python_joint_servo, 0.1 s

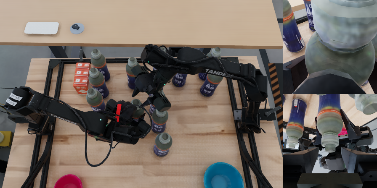R joints -13 108 112 -56 -30 -33, 27 23 279, -36 63 -69, -87 -50 0, 48. L joints -15 101 77 -36 -52 -54, 22 33 188, 67 -50 -55, -60 -80 0, 64. Camera -293 4 1018, 42 1 -91, -1 -100 -1
right.servo_j([-0.235, 1.891, 1.952, -0.979, -0.522, -0.573])
right.gripper.move(0.048)
left.servo_j([-0.262, 1.757, 1.338, -0.631, -0.903, -0.942])
left.gripper.move(0.064)

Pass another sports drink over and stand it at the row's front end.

right.servo_j([-0.240, 1.895, 1.969, -1.009, -0.519, -0.584])
left.servo_j([-0.265, 1.752, 1.331, -0.621, -0.912, -0.946])
left.gripper.move(0.023)
